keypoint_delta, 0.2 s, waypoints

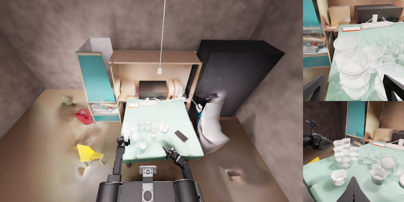R 131 1103 460, -75 -1 67, 67 1 75, 0. L -251 1155 595, 6 21 98, 100 3 -7, 81. Camera 1305, 1 72 69, 100 -2 0

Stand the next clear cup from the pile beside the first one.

R500500500500500500500500500 L496503501505503498496502500
